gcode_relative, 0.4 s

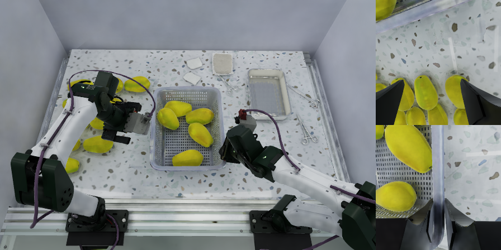R 222 -120 96, 65 26 -71, 2 -94 -33, 14. L 279 221 152, 10 -38 -92, -94 26 -21, 80. Camera -159 7 962, 49 0 -87, 1 -100 0

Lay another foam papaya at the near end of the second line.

T1 G91 G1 X0.0 Y0.3 Z0.1 A0.0 B0.0 C0.0 S0.0
T2 G91 G1 X9.5 Y-51.8 Z8.7 A-1.4 B-0.5 C-7.8 S80.4
